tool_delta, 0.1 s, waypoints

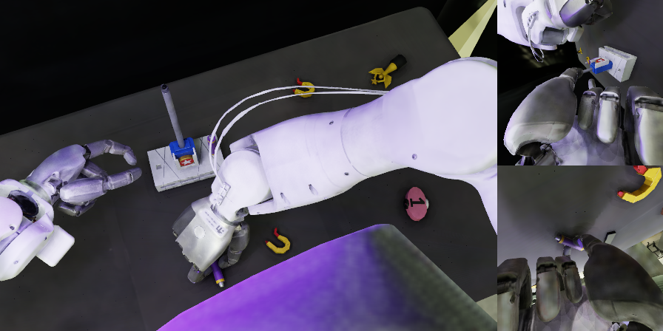R -56 782 130, 8 97 -24, 95 -1 31, 11, tips -26 -87 195, -22 -102 193, -14 -76 99, 6 -79 90, 22 -88 79. L -180 650 264, 88 45 16, -40 50 77, 23, tips -44 80 195, -40 110 194, -18 73 100, 1 74 93, 22 80 85. Camera 789, 0 93 38, 100 0 0

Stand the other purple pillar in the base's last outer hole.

R497501489500500500489 L500490497500501505502t501501500i500499499r500500500
